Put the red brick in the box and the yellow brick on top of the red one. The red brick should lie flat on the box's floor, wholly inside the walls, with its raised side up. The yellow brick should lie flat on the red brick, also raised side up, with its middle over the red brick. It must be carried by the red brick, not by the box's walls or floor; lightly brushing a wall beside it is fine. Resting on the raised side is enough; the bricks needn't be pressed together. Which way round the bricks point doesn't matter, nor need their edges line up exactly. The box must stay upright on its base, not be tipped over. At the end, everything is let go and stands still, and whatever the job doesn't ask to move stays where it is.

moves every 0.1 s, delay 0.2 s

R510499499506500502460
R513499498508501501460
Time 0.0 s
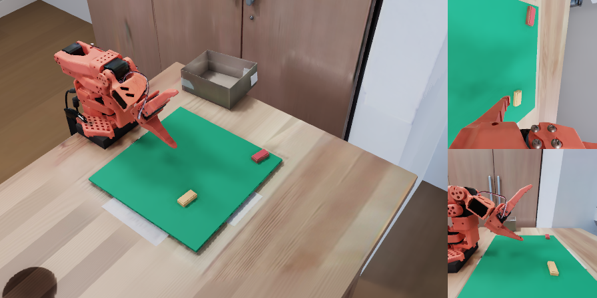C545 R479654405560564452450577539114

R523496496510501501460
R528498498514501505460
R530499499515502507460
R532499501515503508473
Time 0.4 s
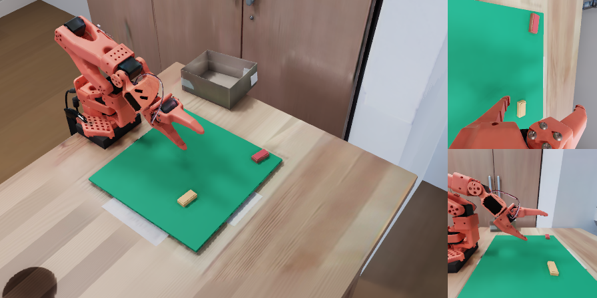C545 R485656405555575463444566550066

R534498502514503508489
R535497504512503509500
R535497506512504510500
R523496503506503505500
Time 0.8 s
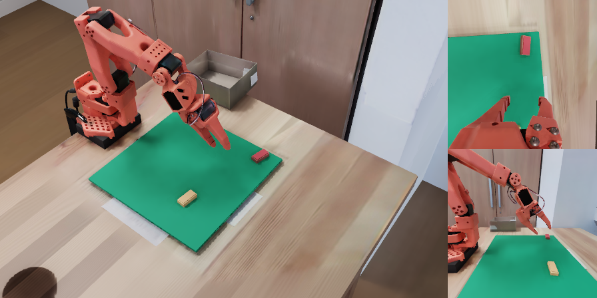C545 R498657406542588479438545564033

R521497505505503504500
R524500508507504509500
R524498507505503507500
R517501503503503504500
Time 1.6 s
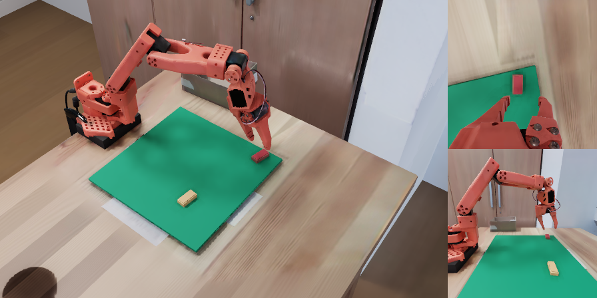C545 R514661411518598493435518574033

R501504499
R500506499
R500507499
R500506499
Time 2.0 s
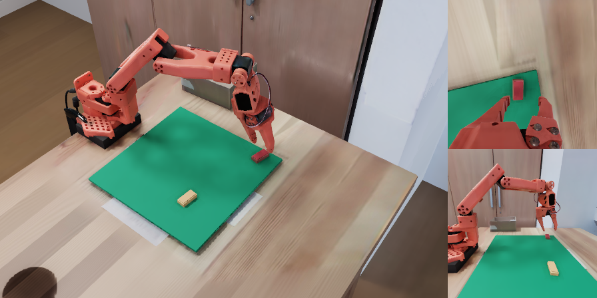C545 R515662411517598493435516574033

R500504500
R499502500
hold
hold
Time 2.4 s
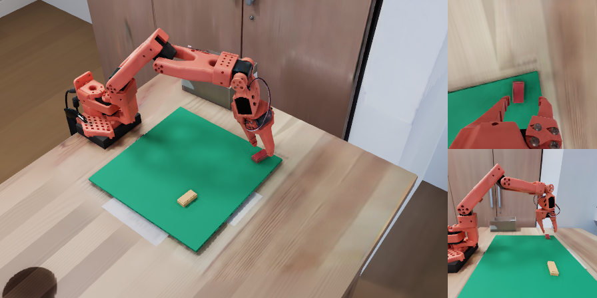C545 R515664411517598493435517574033

hold
hold
R501503497
R501506496500502499500
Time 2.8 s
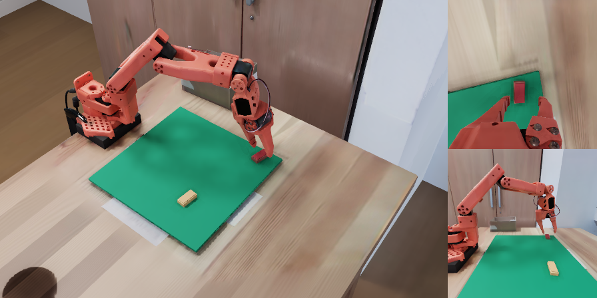C545 R515665411517598493435516575033

R500507496
R499507495
R499508497
R499508498
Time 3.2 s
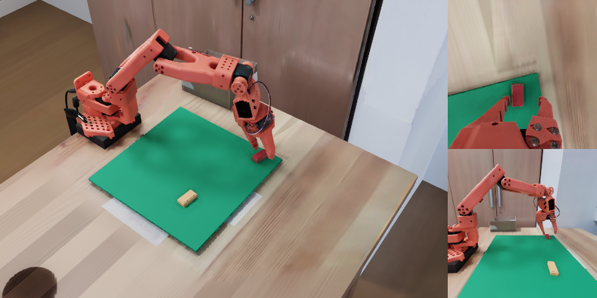C545 R516666411519598493436518575033

R499506498
R499503498500501500467
R499502498500501500467
R499501498500501500480
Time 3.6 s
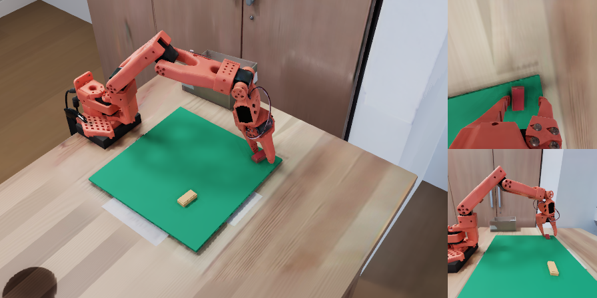C545 R516669411519598493436518575021

R499500498500501500486
R499500498500501500487
R499500498500501500487
hold
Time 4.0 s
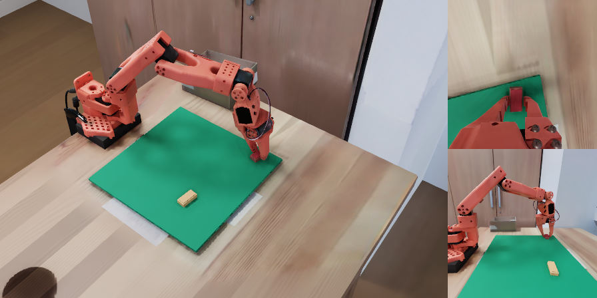C545 R516669411519598493436517575015

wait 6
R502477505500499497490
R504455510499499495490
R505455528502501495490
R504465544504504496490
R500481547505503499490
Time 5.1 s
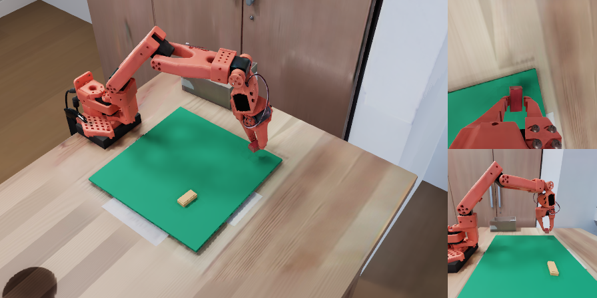C545 R515658414520598493441517578015

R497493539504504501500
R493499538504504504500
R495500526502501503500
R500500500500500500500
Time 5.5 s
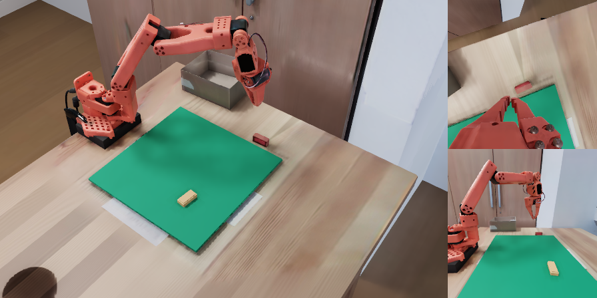C545 R515653431519598498448512584000

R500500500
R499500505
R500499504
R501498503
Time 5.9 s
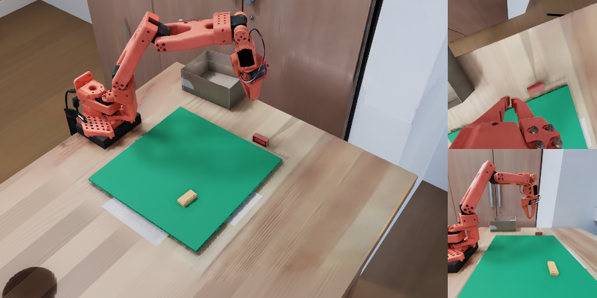C545 R513654432516599498448510585000

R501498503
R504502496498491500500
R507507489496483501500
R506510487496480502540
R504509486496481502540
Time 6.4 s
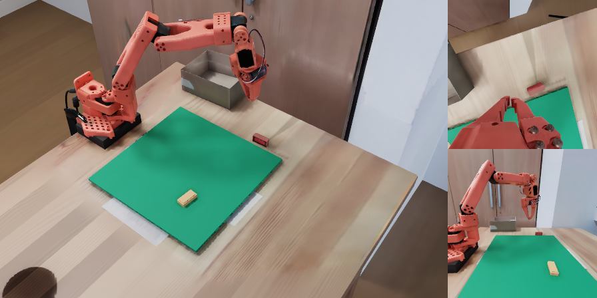C545 R514656431515599498437511577000

R502511488497484503538
R502511491498488504519
R502509494499491503507
R501504496499494501500
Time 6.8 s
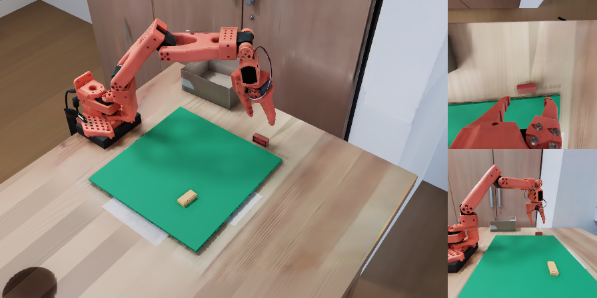C545 R515660427512599497422511562043

R500504498
R501506500
R500507500
R500507500
